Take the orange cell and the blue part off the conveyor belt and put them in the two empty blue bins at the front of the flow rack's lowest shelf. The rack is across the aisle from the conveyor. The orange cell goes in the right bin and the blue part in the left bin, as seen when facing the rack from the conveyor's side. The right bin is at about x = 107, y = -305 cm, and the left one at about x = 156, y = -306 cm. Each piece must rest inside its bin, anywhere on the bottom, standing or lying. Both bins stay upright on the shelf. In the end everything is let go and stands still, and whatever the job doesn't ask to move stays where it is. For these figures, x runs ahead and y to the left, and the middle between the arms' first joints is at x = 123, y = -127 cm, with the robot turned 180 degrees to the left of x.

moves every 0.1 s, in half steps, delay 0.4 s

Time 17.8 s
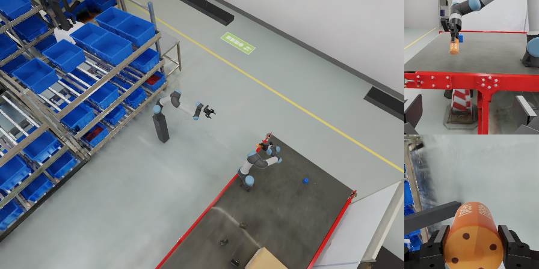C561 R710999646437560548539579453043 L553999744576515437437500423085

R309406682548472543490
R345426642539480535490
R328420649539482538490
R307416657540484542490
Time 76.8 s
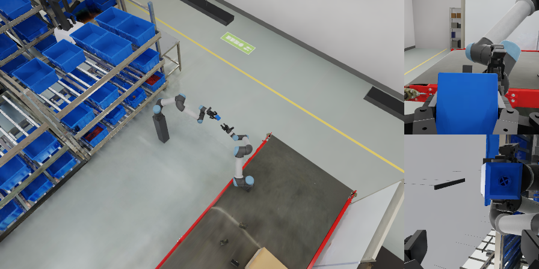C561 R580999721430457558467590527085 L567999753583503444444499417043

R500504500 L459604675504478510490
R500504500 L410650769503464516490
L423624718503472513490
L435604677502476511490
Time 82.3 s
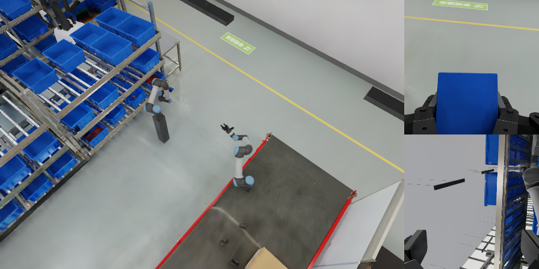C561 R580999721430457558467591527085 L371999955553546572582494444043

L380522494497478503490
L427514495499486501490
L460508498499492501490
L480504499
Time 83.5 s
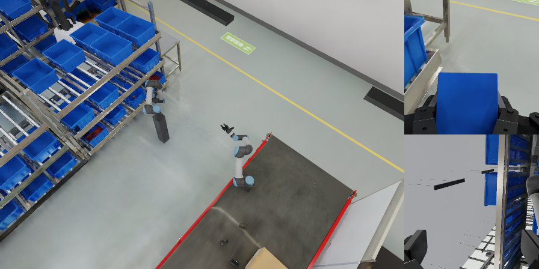C561 R580999721430457558467591527085 L339999955537549579592494461043

L488502505
L449508515500492500490
L390516530501482501490
L314526544501468501490
L233534549500456503490
L270530538500462503490
L206534527500452503490
L277526516500464503490
L204530497500454503490
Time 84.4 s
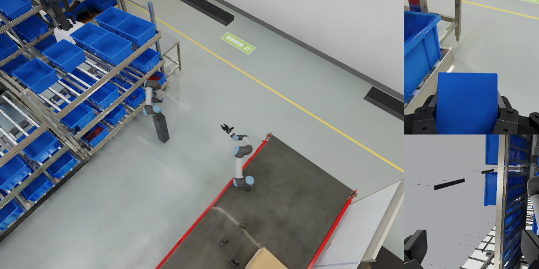C561 R580999721430457558467591527085 L319999960527549583596494472043

L269522493499464501490
L186528468497452503490
L253520468499462501490
L170526431497450503490
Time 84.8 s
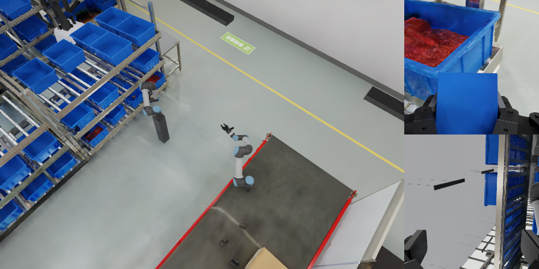C561 R580999721430457558467591527085 L288999962512550586599495489043

L243518439499462501490
L165522393497450503490
L241516409497460503490
L308512427499470501490
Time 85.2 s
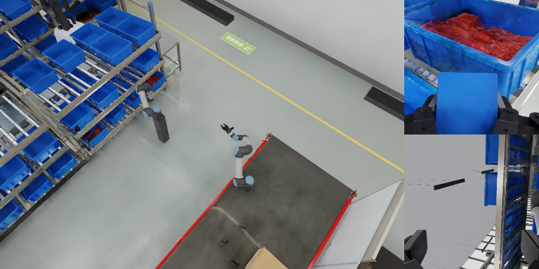C561 R580999721430457558467591527085 L255999958496551586600496507043

L250512380499460501490
L306510402499470501490
L223512337497456503490
L282508365499466501490
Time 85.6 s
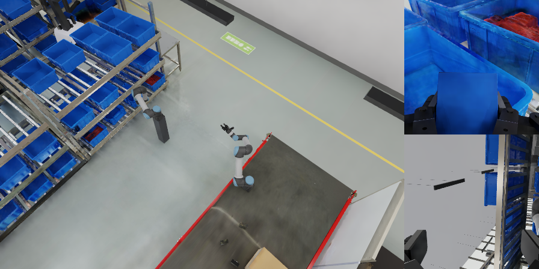C561 R580999721430457558467591527085 L223999948481552583597497524043

L227508306497456503490
L293506344499466501490
L261506295497458503490
L320504339499468501490
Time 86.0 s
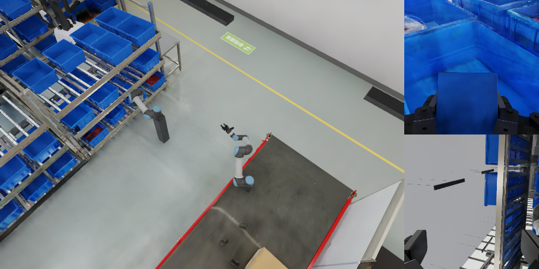C561 R580999721430457558467591527085 L194999933468552579592498539043

L303502301499462501490
L354502346499472501490
L347500323499470501490
L359500325499472501490
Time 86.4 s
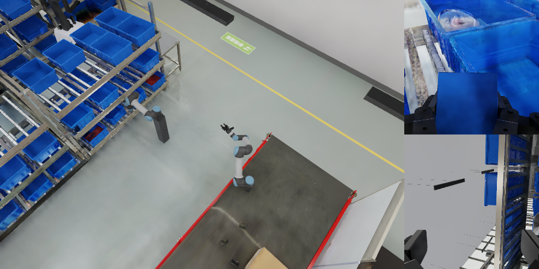C561 R580999721430457558467591527085 L170999914457553573586499551043

L382500348499476501490
L416500387499482501490
L449500430500488500490
L473500463500494500490
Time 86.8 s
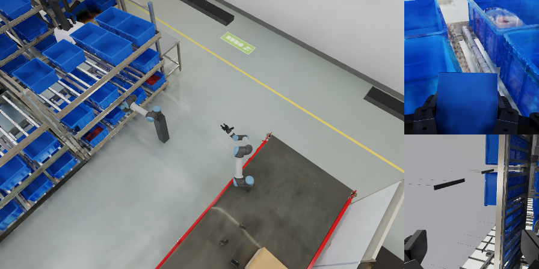C561 R580999721430457558467591527085 L149999891447553566578499563043

L487500482
L493500493
L497498497
hold
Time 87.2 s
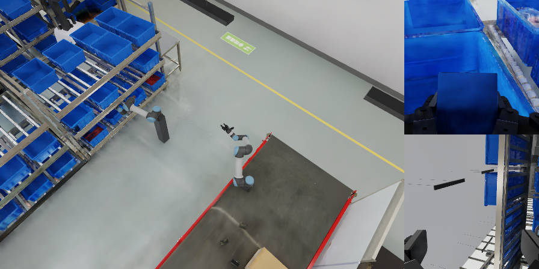C561 R580999721430457558467591527085 L142999880443553562574500568043

hold
hold
hold
L498504504
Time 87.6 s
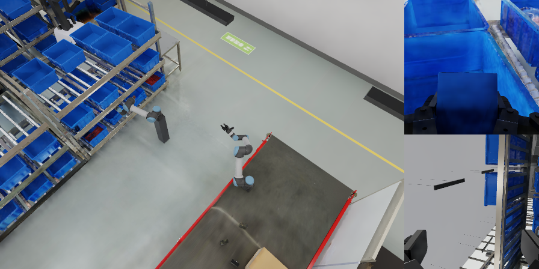C561 R580999721430457558467591527085 L141999879442553562573500568043

L493516507496498496490
L484536512494496490490
L475560517488494481490
L467584523485492474490
L464604529479490468490
L466622530474488462490
L468632531469488458490
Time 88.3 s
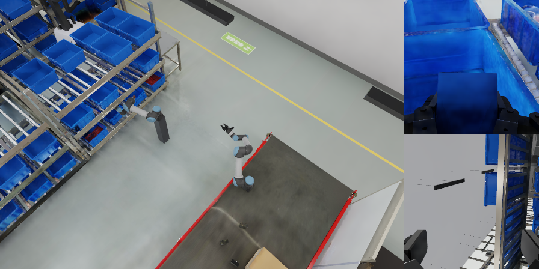C561 R580999721430457558467591527085 L139999880444557560572499569043

L474640528466486455490
L483642523462486454490
L493638519460486452490
L503632513459488454490
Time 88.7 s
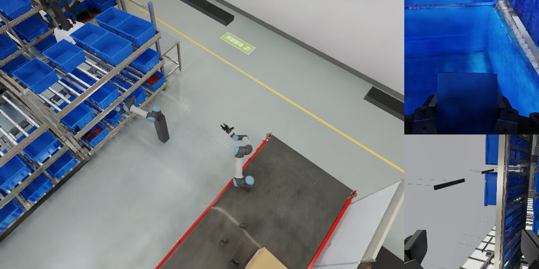C561 R580999721430457558467591527085 L135999883450568553569495572043

L514620507457488455490
L524608500457490458490
L530594495460490461490
L535578491462492466490
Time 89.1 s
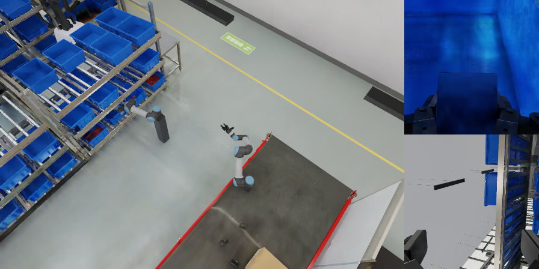C561 R580999721430457558467591527085 L133999886462584539564494577043

L535562491466494471490
L532548491472496477490
L525534492480498483490
L517522495488498489490
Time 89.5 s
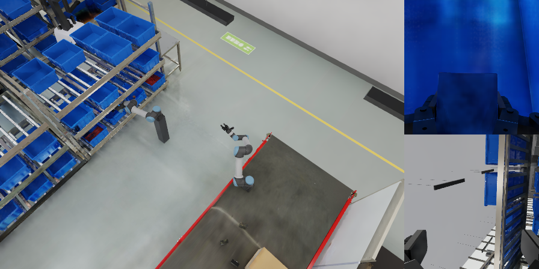C561 R580999721430457558467591527085 L136999886478595521559496580043

L511514498492500494490
L506508500
L503504500
L503504500
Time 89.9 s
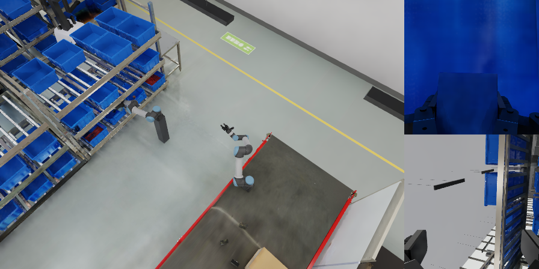C561 R580999721430457558467591527085 L138999885485598512558499581043

hold
hold
hold
hold
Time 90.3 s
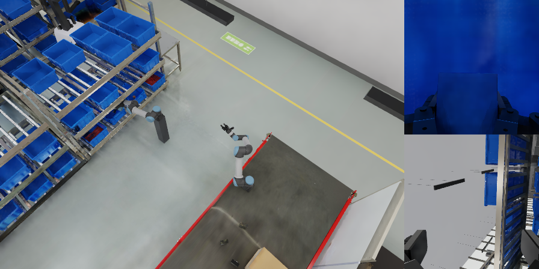C561 R580999721430457558467591527085 L139999884486599510558500581043

L500504500
L500506500
L501508499
L500506500
L500506500
L500506500
L500506500
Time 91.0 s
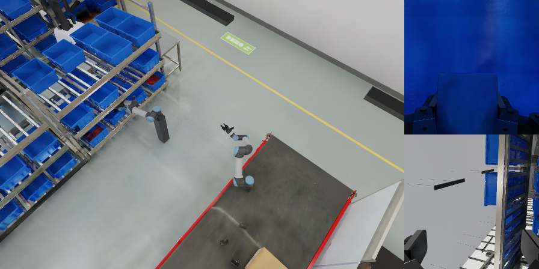C561 R580999721430457558467591527085 L139999884486599510558500581043

L500508500
L500506500
L500506500
L500506500
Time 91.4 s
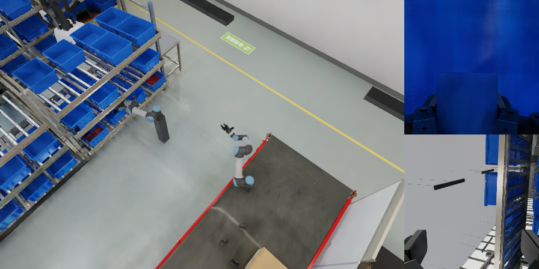C561 R580999721430457558467591527085 L140999884486599510558500581043

L500506500
L500506500
L500508500
L500508500
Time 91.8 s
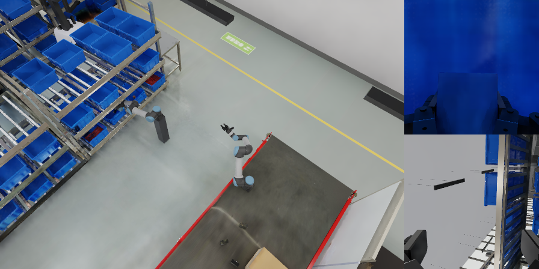C561 R580999721430457558467591527085 L140999884486599510558500581043

L500508500
L500506497
L500506497
L500506497
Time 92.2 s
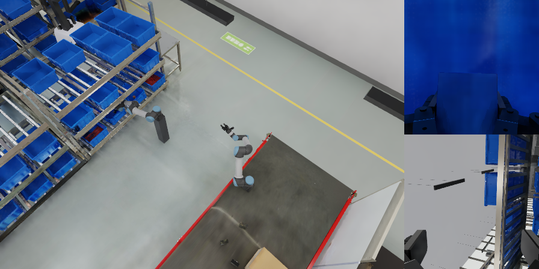C561 R580999721430457558467591527085 L140999884486599510558500581043

L499506499
L499506499
L499506499
L499506499
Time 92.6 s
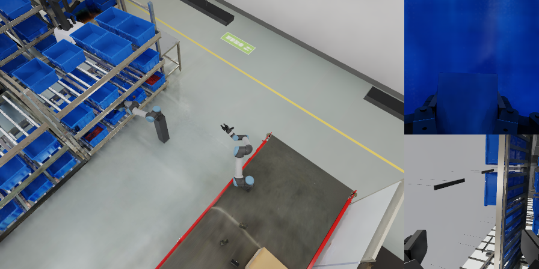C561 R580999721430457558467591527085 L140999884486599510558500581043

L499506499
L499506499
L499506499
L500508497
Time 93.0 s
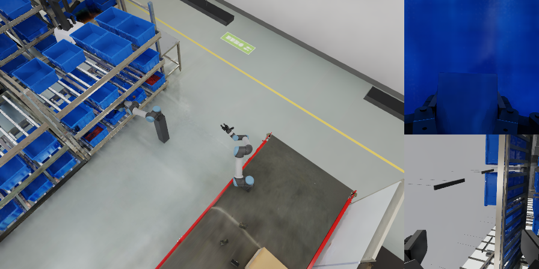C561 R580999721430457558467591527085 L140999884486599510558500581043

L500500500
hold
hold
L501496499
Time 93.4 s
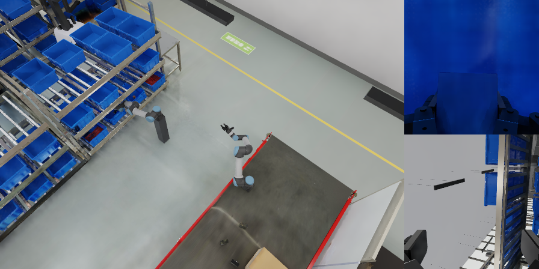C561 R580999721430457558467591527085 L140999884486599510558500581043

L501494499
L501492499
L501494499
L500494500500500500540
L500492500500500500540
L500492500500500500540
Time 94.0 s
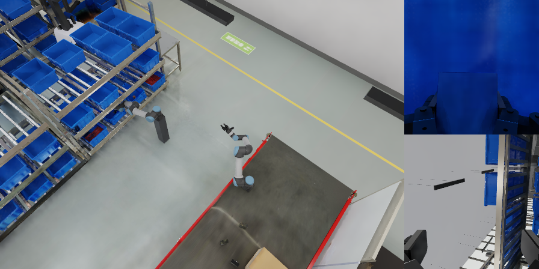C561 R580999721430457558467591527085 L140999884486599510558500581043

L497492500500500500540
L486460505508500512534
L475426511516502521519
L470396508523502533500
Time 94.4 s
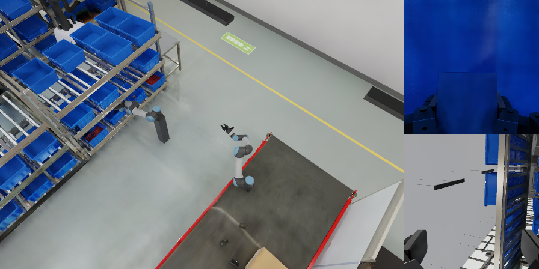C561 R580999721430457558467591527085 L141999884486599510558500581058

L471374504529504539500
L479362492531504542500
L488356481533504543500
L501354467533504543500
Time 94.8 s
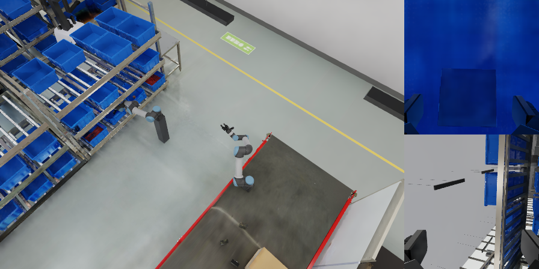C561 R580999721430457558467591527085 L139999885482597513559500581084

L511352458533504543500
L512386463525504534500
L510420472518502524500
L507452483510502515500
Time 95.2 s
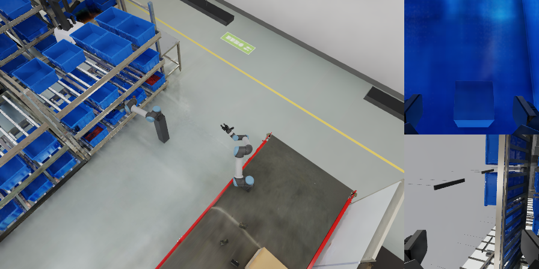C561 R580999721430457558467591527085 L137999883464589527560500580084

L501474492507500507500
L497486497
L496492498
L497496500
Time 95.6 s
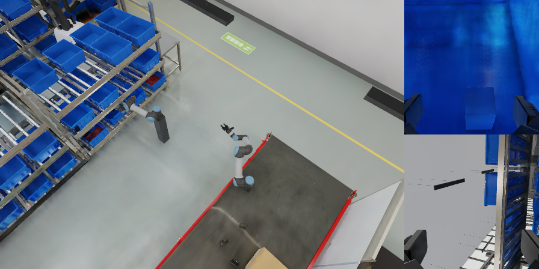C561 R580999721430457558467591527085 L139999880454582535561500579084

hold
hold
hold
hold
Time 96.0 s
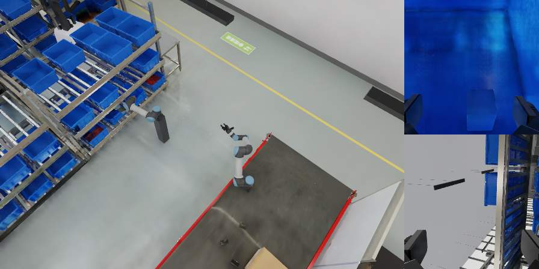C561 R580999721430457558467591527085 L138999879453581536561500579084

hold
hold
hold
hold
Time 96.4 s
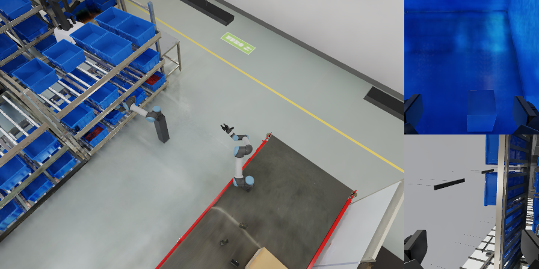C561 R580999721430457558467591527085 L138999879453581536561500579084

hold
hold
hold
hold
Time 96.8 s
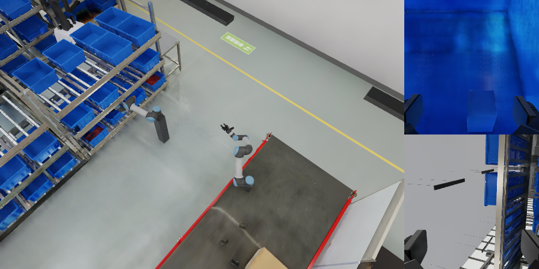C561 R580999721430457558467591527085 L138999879453581536561500579084

hold
hold
hold
hold
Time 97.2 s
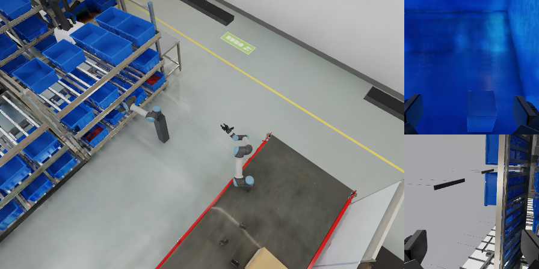C561 R580999721430457558467591527085 L138999879453581536561500579084

done
